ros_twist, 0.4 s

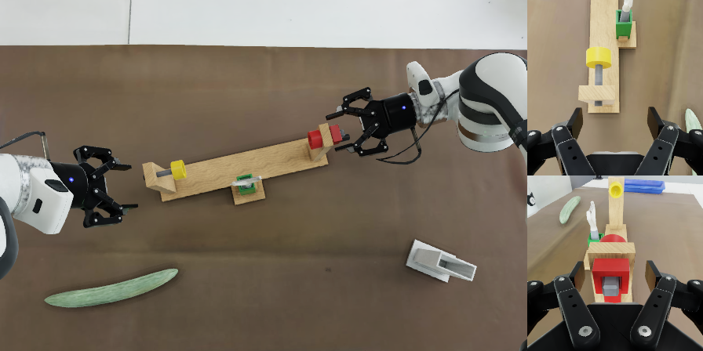R 648 -136 164, -23 93 -30, 97 24 0, 69. L 526 279 213, 8 -47 -88, -98 -21 3, 76. Camera 454 24 877, 14 -1 -99, -1 -100 1

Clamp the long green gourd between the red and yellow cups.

right_twist: {linear: {x: -0.006, y: 0.022, z: 0.002}, angular: {x: 0.02, y: -0.01, z: -0.01}}
right_gripper: {position: 0.070}
left_twist: {linear: {x: -0.106, y: 0.045, z: -0.057}, angular: {x: 0.39, y: 0.20, z: -0.07}}
left_gripper: {position: 0.076}
